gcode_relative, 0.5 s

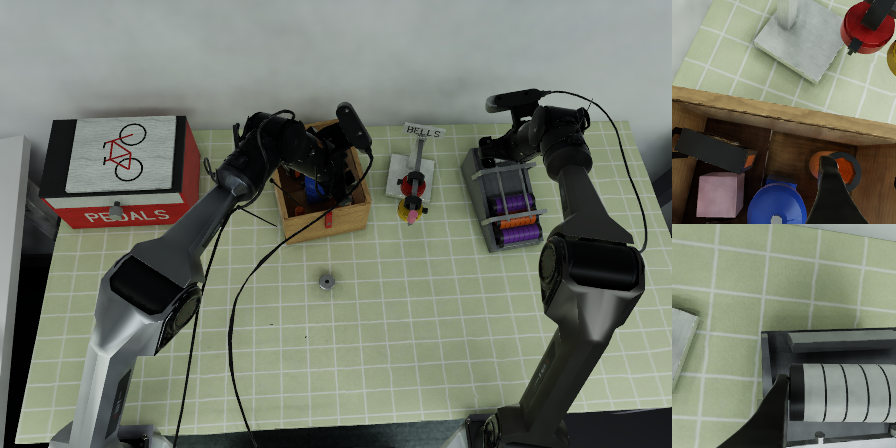R 506 -390 104, 39 -7 -92, 10 -99 12, 84. L 435 -76 149, 19 -49 -85, -93 -36 0, 36. Camera -1 -7 909, 41 -6 -91, -5 -100 4

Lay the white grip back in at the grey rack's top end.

T1 G91 G1 X1.0 Y1.8 Z-2.9 A5.8 B0.9 C2.0 S69.8
T2 G91 G1 X0.0 Y0.0 Z0.0 A0.0 B0.0 C0.0 S34.7
